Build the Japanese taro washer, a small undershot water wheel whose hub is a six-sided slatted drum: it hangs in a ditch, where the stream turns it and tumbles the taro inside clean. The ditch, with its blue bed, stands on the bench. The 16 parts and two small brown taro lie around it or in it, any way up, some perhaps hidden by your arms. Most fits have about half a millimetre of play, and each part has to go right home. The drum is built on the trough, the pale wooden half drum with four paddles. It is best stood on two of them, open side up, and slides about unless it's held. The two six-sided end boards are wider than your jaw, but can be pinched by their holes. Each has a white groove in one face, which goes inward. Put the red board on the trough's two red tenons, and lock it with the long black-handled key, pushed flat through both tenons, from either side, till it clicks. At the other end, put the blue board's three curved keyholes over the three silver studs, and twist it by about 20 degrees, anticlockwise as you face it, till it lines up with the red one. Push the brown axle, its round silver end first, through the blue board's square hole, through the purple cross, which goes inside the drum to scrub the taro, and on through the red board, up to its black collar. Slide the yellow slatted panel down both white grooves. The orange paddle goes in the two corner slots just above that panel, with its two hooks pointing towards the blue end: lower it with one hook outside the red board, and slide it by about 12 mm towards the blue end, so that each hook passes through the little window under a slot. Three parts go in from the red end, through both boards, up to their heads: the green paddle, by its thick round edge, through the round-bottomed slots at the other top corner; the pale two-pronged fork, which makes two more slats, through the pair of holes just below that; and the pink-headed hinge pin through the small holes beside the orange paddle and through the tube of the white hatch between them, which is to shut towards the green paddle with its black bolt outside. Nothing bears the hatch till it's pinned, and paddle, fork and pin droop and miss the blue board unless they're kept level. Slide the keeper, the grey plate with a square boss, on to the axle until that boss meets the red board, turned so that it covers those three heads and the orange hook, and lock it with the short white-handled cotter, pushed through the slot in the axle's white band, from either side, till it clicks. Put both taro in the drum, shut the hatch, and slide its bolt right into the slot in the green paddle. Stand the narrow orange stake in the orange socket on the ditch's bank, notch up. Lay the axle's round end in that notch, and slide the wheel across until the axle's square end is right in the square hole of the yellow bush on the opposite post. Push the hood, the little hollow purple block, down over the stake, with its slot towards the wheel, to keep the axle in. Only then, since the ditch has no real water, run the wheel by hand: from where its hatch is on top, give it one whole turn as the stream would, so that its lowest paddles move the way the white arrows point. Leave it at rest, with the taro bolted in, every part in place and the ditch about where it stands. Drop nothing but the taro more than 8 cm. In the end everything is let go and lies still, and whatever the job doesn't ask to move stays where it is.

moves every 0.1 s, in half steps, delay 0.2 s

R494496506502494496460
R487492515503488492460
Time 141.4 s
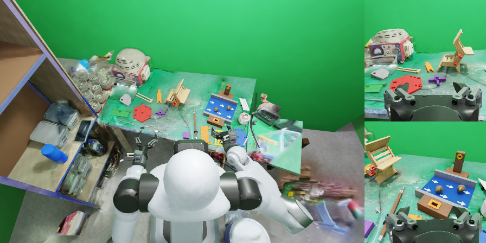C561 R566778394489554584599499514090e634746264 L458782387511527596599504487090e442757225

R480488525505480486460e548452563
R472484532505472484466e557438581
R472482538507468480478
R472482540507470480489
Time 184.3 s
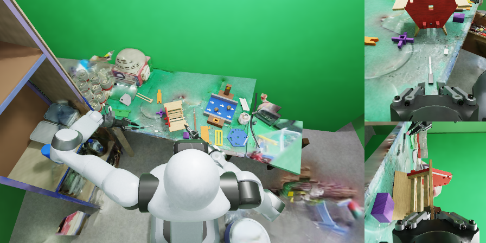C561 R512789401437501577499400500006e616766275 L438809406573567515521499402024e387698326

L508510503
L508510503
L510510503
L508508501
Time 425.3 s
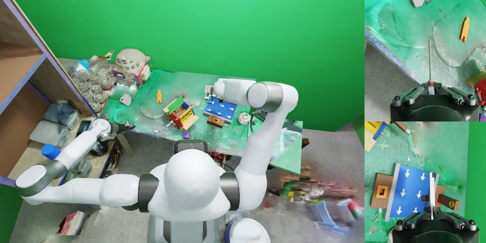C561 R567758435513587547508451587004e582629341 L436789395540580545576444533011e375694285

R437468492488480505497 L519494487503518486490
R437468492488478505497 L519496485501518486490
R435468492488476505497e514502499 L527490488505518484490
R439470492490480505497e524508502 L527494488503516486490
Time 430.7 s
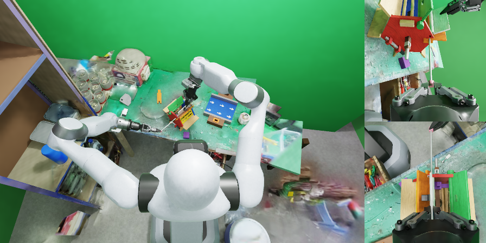C561 R515768419479596482428497569005e579663364 L478777383595530492526408472012e392684332

Re506512504
hold
hold
hold
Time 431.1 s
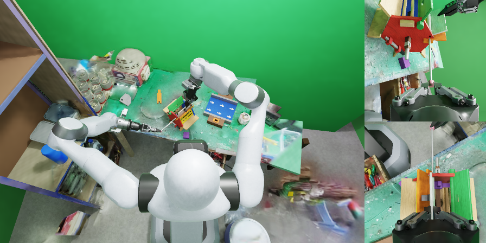C561 R515769419479596482428497569005e580664365 L478777383595529493526408472012e392684333

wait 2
L504500502
L506498506
L506500506
L506502508
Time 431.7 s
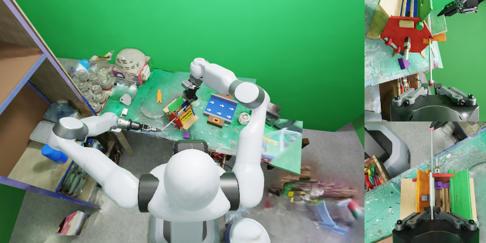C561 R515769419478596482428497569005e580664365 L479776383595529493526408472012e393683333

L506502508e513492515
L506502506e513492515
L506502506
L506502506
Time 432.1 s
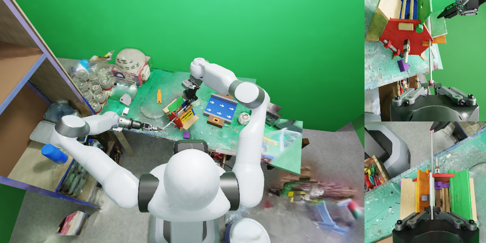C561 R515769419478596482428497569005e580664365 L480776385595529493526408472012e394683335

L506502506
L506502506
L504500504
hold
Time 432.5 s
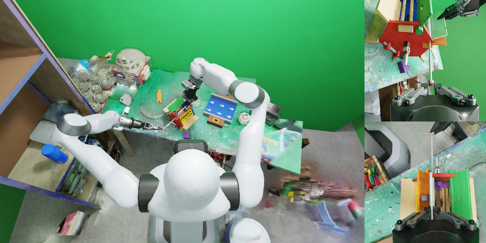C561 R515769419478596482428497569005e580664365 L481776386595529493526408472012e395682337

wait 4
L506500504498500502508
L510498507
L511500509500498502500
L508500507
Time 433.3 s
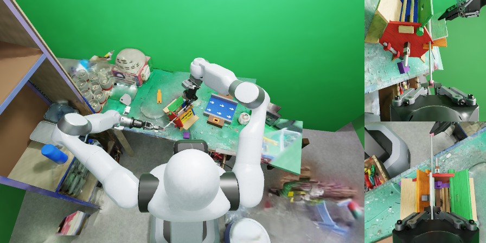C561 R515769419479596482428497569005e580664365 L483776387595530492527408473012e396682337

L506500504
L506500504e515492515
L506500504e517490517
L504502504
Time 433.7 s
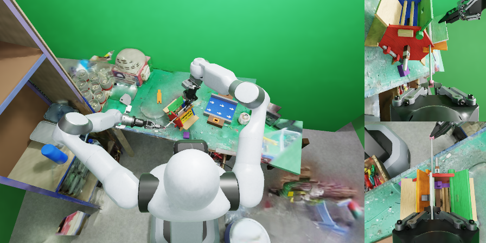C561 R515769419479596482428497569005e580664365 L484776388595530494528408473012e397682338

L502502502
L502502504
L504502504
L504500504
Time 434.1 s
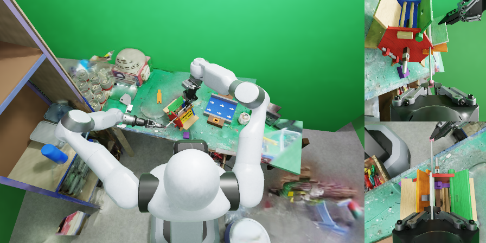C561 R515769419479596482428497569005e580664365 L485776389595530493528408473012e399681340

L504500504
L504502504e513496513
L504502506e515494513
L502502502
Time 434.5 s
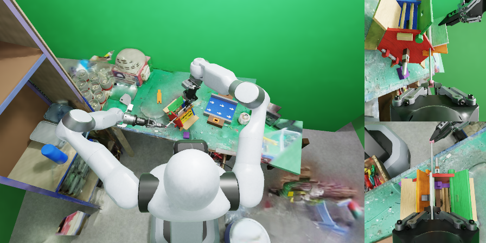C561 R515769419478596482428497569005e580664365 L486776390595530494528408473012e399681341

L502502502
L504502504
L504502504
L504502504
